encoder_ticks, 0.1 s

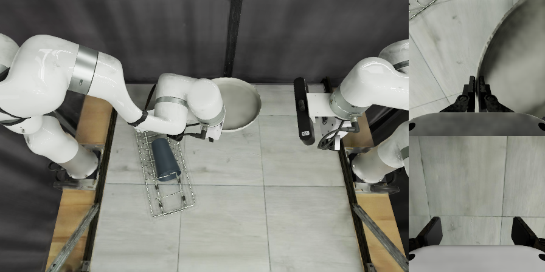R joints 0 -39 0 40 -4 79 0, 20 -264 287, 4 -4 -100, -100 0 -4, 89. L joints 32 1 -30 58 13 48 -171, 58 34 212, 17 -16 -97, 95 -23 20, 4. Camera -310 73 984, 41 0 -91, 1 -100 0
2046,1605,2047,2499,2006,2944,2049,89,2415,2063,1702,2712,2198,2595,99,4

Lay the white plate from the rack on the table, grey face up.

2046,1605,2047,2499,2006,2944,2049,89,2405,2144,1728,2685,2396,2543,15,0
